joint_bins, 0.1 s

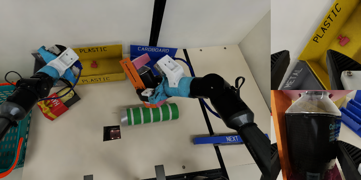R joints 6 83 -62 43 47 -50, 361 -126 184, 44 55 -71, 59 -77 -23, 75. L joints -13 105 -74 -3 7 53, 540 167 162, 82 -19 -54, -55 -54 -64, 56. Camera 114 -36 706, 41 -7 -91, -13 -99 2

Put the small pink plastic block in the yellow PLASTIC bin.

128 126 132 130 125 118 98 126 123 134 123 112 153 180
